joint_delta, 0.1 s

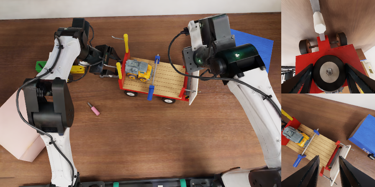R joints 16 89 91 -57 0 0, 385 -141 272, 55 17 -82, 27 -96 -1, 35. L joints -5 130 108 -65 42 -77, 440 102 110, -1 -67 -74, 95 -25 21, 55. Camera 23 28 898, 36 -2 -93, -4 -100 0

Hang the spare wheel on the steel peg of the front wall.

R544485459519556522501 L504502501496513505514
